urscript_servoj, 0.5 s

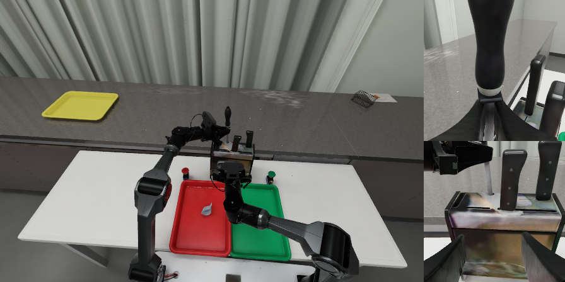R joints 64 102 -77 -82 60 107, 355 18 263, 96 2 -28, 2 -100 0, 48. L joints -8 122 -108 -86 55 91, 527 40 299, 48 -86 -17, -87 -49 -2, 10. Camera -120 74 894, 69 3 -72, 6 -100 1
servoj([1.1254, 1.7823, -1.3470, -1.4333, 1.0414, 1.8630]) # right
rq_move(132) # right
servoj([-0.1455, 2.1303, -1.8912, -1.5075, 0.9541, 1.5860]) # left
rq_move(230) # left

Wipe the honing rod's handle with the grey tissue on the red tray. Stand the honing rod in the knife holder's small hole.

servoj([-0.1491, 2.1771, -1.8264, -1.5708, 0.9744, 1.7082]) # left
rq_move(255) # left
